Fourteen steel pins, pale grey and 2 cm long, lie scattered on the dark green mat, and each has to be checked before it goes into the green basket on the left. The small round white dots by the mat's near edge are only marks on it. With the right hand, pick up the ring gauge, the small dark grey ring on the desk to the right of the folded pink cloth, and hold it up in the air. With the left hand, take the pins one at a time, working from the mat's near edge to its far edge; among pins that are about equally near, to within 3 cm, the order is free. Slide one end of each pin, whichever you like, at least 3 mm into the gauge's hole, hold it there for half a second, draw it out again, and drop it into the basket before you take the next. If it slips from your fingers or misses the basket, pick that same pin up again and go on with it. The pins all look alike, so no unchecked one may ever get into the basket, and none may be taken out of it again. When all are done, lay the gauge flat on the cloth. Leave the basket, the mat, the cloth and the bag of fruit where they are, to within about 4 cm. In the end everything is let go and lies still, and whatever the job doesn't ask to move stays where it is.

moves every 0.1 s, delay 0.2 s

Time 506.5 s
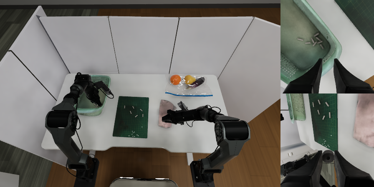C557 R527718345424563517563578492021 L427713373496600503564505423020

hold
hold
hold
hold
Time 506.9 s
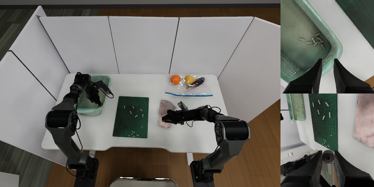C557 R527718345424563517563578492021 L427712373495600504564506423020

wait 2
L506504501
L524513505499499500500
L549526508498500500500
L576538507
L595547502499500499500
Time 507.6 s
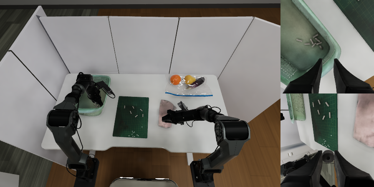C557 R527718345424563517563578492021 L431715373495600501564504424020

L604552492499499499500
L604553481
L594549473500499499500
L576540471
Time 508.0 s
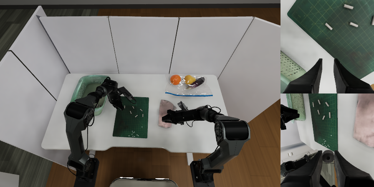C557 R527718345424563517563578492021 L461731371494600497564502423020

L551527479
L527513490
L511504499
L504500502
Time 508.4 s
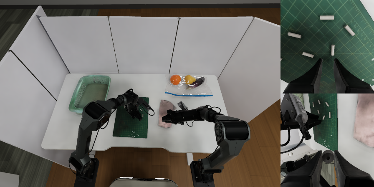C557 R527718345424563517563578492021 L483744361493600496564501423020

L504499502
L503499502
L503499502
L503499502
L502499501
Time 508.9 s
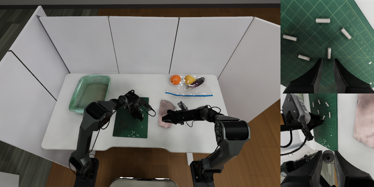C557 R527718345424563517563578492021 L484744361494600497565502424020

hold
hold
hold
hold
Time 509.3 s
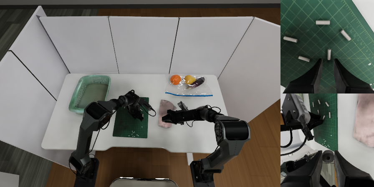C557 R527718345424563517563578492021 L485744361494600498564502424020

L501502500499499500500
L501505500
L501508500
L501509499
L500506499
L501504499
L500502499
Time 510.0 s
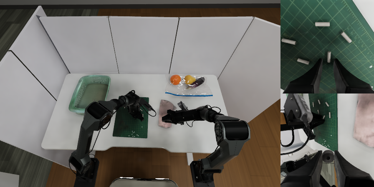C557 R527718345424563517563578492021 L485746362494600497565502424020

L500502499
L500502499
L500502499
L500502499
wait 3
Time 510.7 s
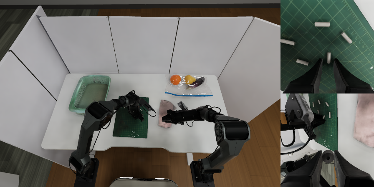C557 R527718345424563517563578492021 L485747362494600497565502424020

hold
L500500499500499500494
L500500500500499500494
L500500500500499500490
L500500500500500500491
L500500500500500500494
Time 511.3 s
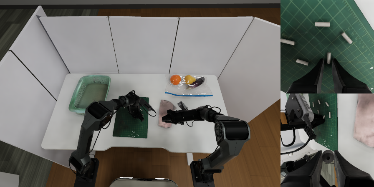C557 R527718345424563517563578492021 L485747362494600497565502424012

L500500500500500500495
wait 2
L501490499501504499504
L502480499502508497500
L506476497504514494500
L508475495506519492500
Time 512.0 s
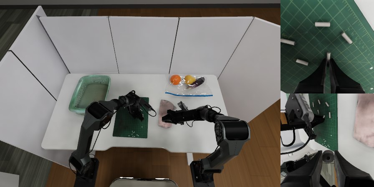C557 R527718345424563517563578492021 L485746362495600497565502424005

L511482492506521491500
L514486491507522490500
L517489490507522490500
L519491490507523490500
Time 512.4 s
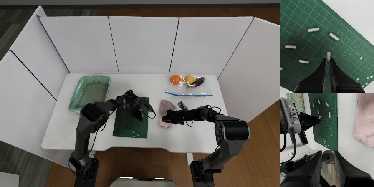C557 R527718345424563517563578492021 L488739361504600503549501413005

L519492490507523490500
L519492490507523490500
L519492490507522490500
L519491490507522490500
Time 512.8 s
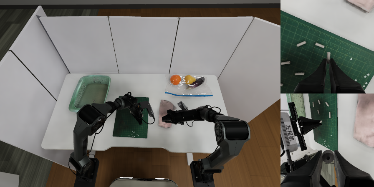C557 R527718345424563517563578492021 L495737357518598507524503403005

L519491489507522490500
L518491489508523490500
L519491489508523490500
L519491489508522490500
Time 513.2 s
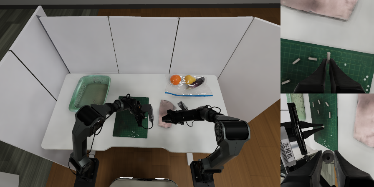C557 R527718345424563517563578492021 L501736355530595508504507400005

L519491489507522490500
L518491489507522490500
L518491489507522490500
L517492488507522490500
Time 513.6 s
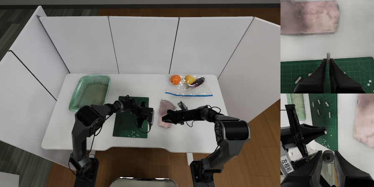C557 R527718345424563517563578492021 L508733352544590506479517404005

L517492489506523490500
L517493488505523491500
L516492490504521492500
L515490493505519492500
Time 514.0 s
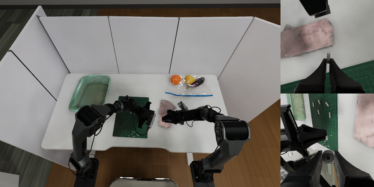C557 R527718345424563517563578492021 L514731350555584501459528413005

L514489495503513494500
L514488495501507497500
L512489495499503499500
L510491494
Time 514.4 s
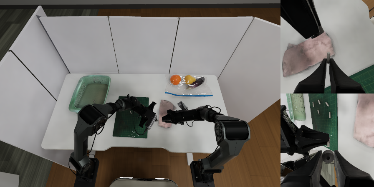C557 R527718345424563517563578492021 L519728349560580497449535422005

L505496494
L502499495
L500501495
L499501495
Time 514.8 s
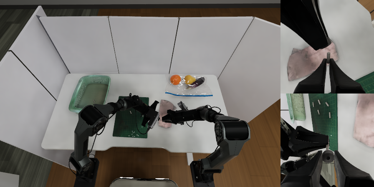C557 R527718345424563517563578492021 L522725349561579497449536422005

L499500495
L499500496
L499500497
L500500498
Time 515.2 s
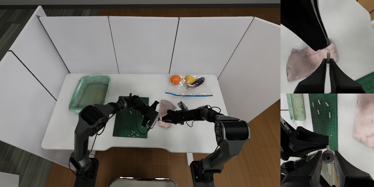C557 R527718345424563517563578492021 L522726348561579496448535422005

hold
hold
hold
hold
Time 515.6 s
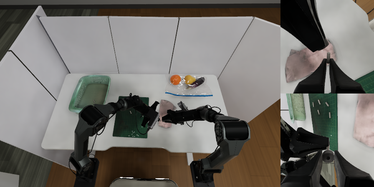C557 R527718345424563517563578492021 L522726348560580495447534422005

L503497499
L507494498
L508494498
L507494499
L505496499
L505496499
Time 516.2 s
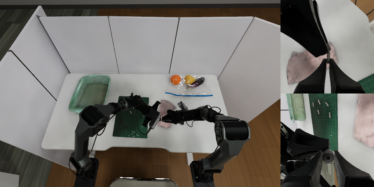C557 R527718345424563517563578492021 L524724347560580495447535422005

L505496499
L505496499
L504496500
L505496501
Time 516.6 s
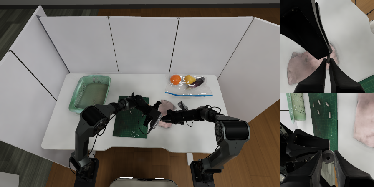C557 R527718345424563517563578492021 L525724347559580495447534422005

L504496501
L504496501
L503497502
L503497503
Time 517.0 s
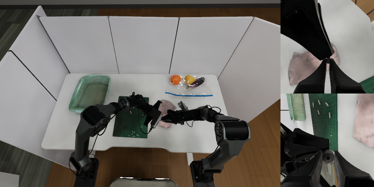C557 R527718345424563517563578492021 L525723348560580495447534422005

L502497503498497499500
L501498503496495499500
L501498501491489500500
L500498500488484500500
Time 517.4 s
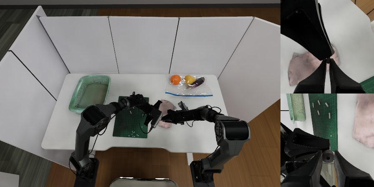C557 R527718345424563517563578492021 L526723348559580494447533422005

L500498498485480501500
L500498496484478501500
L500498495484478501500
L500497493484478501500
